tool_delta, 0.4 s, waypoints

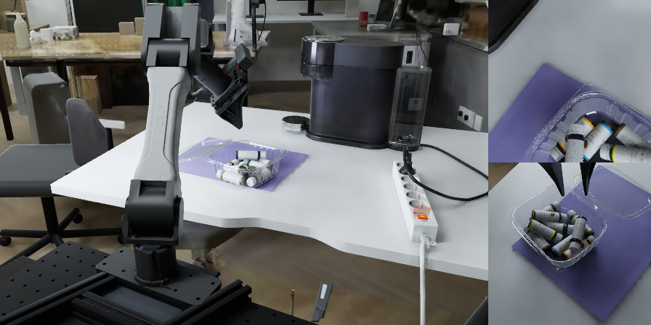R -19 362 1118, 69 69 21, 11 19 -98, 42. Camera 500, 0 39 92, 100 0 0

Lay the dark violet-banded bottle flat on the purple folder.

R479504516488501504499
